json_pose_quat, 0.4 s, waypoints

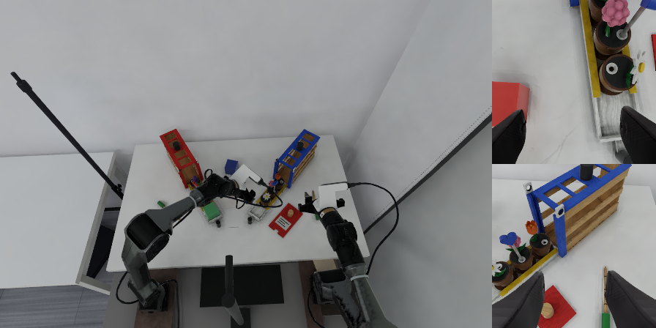R 253 -270 226, 82 7 -56, 9 -100 0, 45. L 338 -36 123, 36 -39 -85, -71 -70 2, 70. Camera -150 -37 1032, 56 -1 -83, -4 -100 -2
{"right": {"position": [0.253, -0.270, 0.226], "rotation": [0.018, -0.884, -0.039, -0.466], "gripper": 0.045}, "left": {"position": [0.338, -0.036, 0.123], "rotation": [0.114, 0.889, -0.367, 0.248], "gripper": 0.070}}

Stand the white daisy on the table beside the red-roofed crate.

{"right": {"position": [0.253, -0.270, 0.227]}, "left": {"position": [0.294, -0.081, 0.129], "rotation": [0.100, 0.898, -0.332, 0.269]}}
